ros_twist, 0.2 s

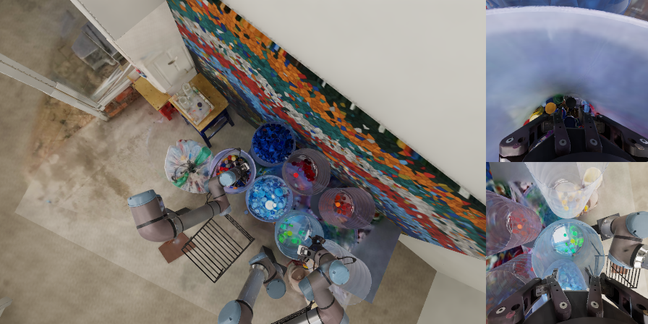R 337 -371 401, 5 16 -98, -95 32 0, 57. L 558 93 112, 35 -15 -93, -52 -85 -5, 37. Camera 476 56 1569, 8 4 -100, 43 -90 0

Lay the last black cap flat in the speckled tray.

right_twist: {linear: {x: 0.000, y: 0.000, z: 0.000}, angular: {x: 0.00, y: 0.00, z: 0.00}}
right_gripper: {position: 0.057}
left_twist: {linear: {x: 0.022, y: -0.011, z: -0.030}, angular: {x: -0.01, y: 0.00, z: 0.01}}
left_gripper: {position: 0.037}
